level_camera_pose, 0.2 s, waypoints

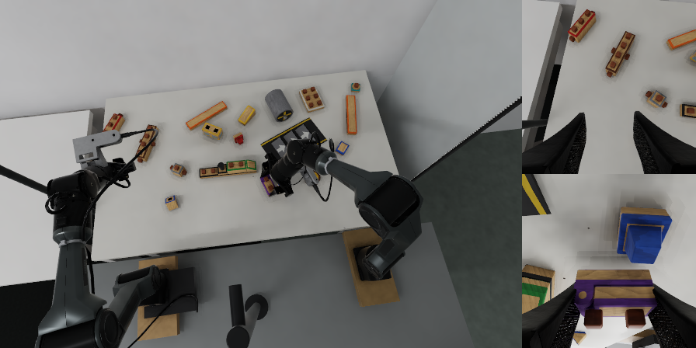R 8 868 308, -42 89 -16, 43 4 -90, 63. L -395 686 287, -16 83 53, 96 1 27, 48. Camera 908, -2 93 37, 100 2 0
R502717327458589484543504410063 L401671322484583553596501527048

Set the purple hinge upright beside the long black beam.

R499721326454586480540500408022 L401671322484583553596502527048
